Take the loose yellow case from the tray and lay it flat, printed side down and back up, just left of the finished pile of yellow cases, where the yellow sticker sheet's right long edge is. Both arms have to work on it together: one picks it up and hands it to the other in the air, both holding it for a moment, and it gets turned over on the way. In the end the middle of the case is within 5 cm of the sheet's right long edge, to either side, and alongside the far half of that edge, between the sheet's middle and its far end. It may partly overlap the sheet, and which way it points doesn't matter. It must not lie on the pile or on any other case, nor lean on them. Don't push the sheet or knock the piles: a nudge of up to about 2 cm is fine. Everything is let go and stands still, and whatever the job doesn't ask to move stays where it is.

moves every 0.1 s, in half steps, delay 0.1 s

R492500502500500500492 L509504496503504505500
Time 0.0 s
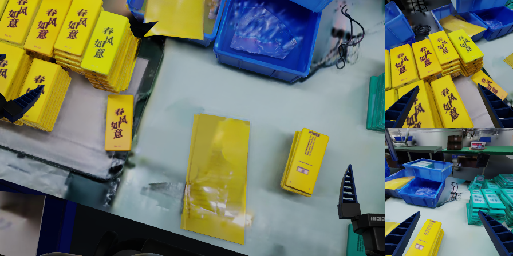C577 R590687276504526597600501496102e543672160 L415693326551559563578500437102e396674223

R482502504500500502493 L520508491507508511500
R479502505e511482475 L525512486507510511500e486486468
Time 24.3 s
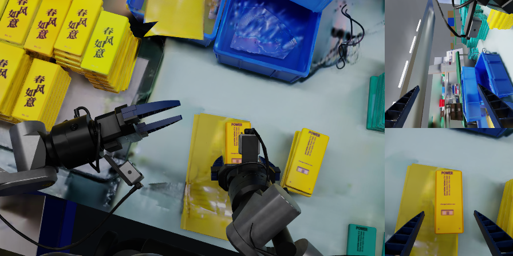C577 R532734286500586550600500499087e576675205 L496682304595500532500600499102e380643262

R500458490
R500486500
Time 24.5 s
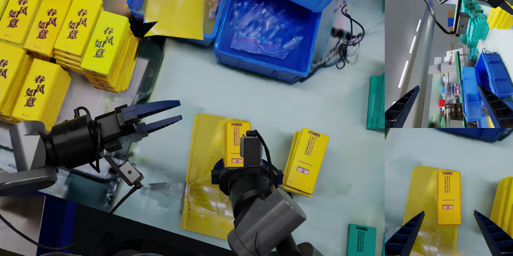C577 R531727284499586551600501500087e577674205 L496682304595500532500600499102e380643262

hold
hold
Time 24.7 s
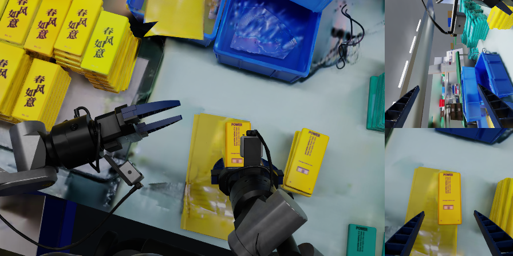C577 R531727284499586551600501500087e577674205 L496682304595500532500600499102e380643262

hold
hold
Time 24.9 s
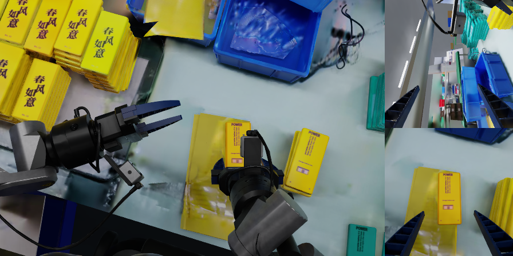C577 R531727284500586551600501500087e577674205 L496682304595500532500600499102e380643262

hold
hold
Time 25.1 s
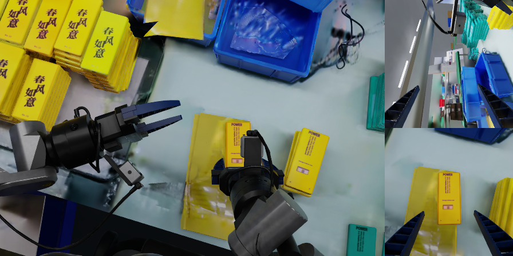C577 R531727284500586551600501500087e578674205 L496682304595500532500600499102e380643262

hold
hold
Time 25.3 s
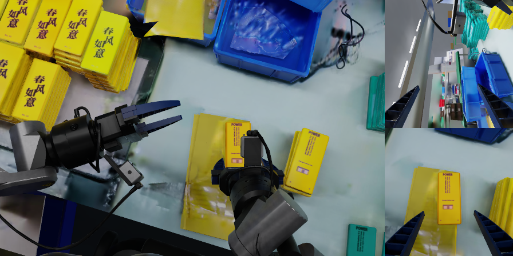C577 R531727284500586551600501499087e578674205 L496682304595500532500600499102e380643262

hold
hold
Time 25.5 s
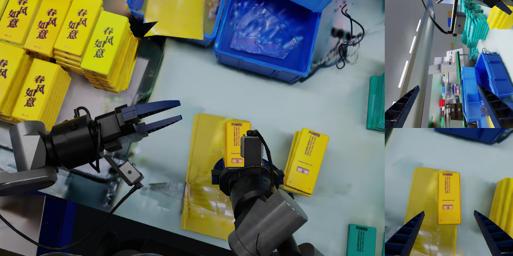C577 R531727284500586551600501499087e578674205 L496682304595500532500600499102e380643262

hold
hold
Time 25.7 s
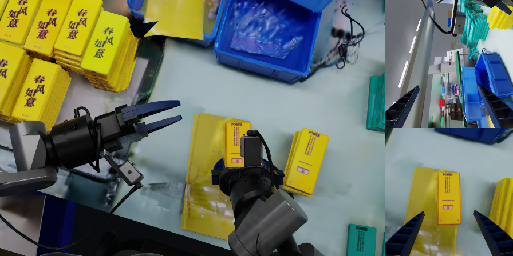C577 R531727284500586551600501499087e578674205 L496682304595500532500600499102e380643262

done
